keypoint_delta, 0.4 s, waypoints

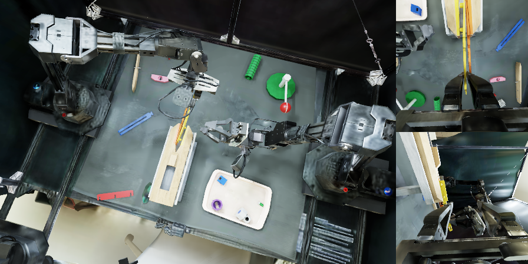R 23 747 208, -97 -22 11, 22 -97 -2, 60. L -17 796 324, -6 97 -24, -95 1 31, 6. Camera 936, 0 97 25, 100 0 0

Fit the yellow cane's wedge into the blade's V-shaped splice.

R500500500499504500501495500 L500507495501500501491501504
